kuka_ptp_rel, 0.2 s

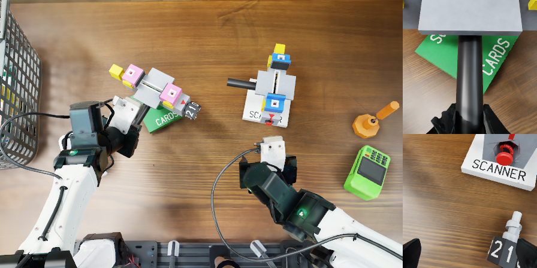R joints 51 60 23 -15 30 34, 226 -106 88, 72 10 -68, 12 -99 -2, 83. L joints 4 72 35 -18 20 25, 310 212 95, 57 -32 -76, -48 -88 0, 20. Camera 30 32 906, 30 1 -95, 0 -100 -1

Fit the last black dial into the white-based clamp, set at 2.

R: PTP_REL {A1 2.87, A2 2.80, A3 0.72, A4 -6.60, A5 5.16, A6 12.70}
R: GRIP(83.8)
L: PTP_REL {A1 -5.76, A2 -2.88, A3 -2.26, A4 1.96, A5 -7.32, A6 -9.88}
L: GRIP(13.6)
